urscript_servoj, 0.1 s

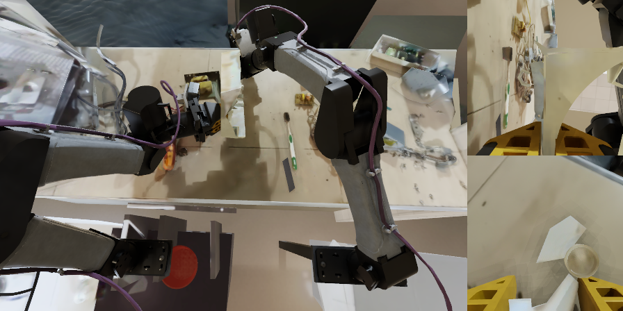R joints 25 153 133 -31 -10 -6, 584 16 24, 49 42 -76, 58 -81 -8, 41. L joints -17 100 32 54 50 -79, 333 45 130, 37 -92 -16, 5 -15 99, 5. Camera 67 11 548, 36 3 -93, 3 -100 -2
servoj([0.4282, 2.6729, 2.3153, -0.5351, -0.1801, -0.1036]) # right
rq_move(143) # right
servoj([-0.3002, 1.7468, 0.5589, 0.9435, 0.8727, -1.3756]) # left
rq_move(242) # left

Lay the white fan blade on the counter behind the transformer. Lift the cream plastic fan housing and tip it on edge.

servoj([0.4378, 2.6856, 2.3108, -0.4739, -0.2183, -0.1402]) # right
rq_move(255) # right
servoj([-0.2942, 1.7617, 0.5222, 1.1260, 0.9211, -1.4359]) # left
rq_move(255) # left
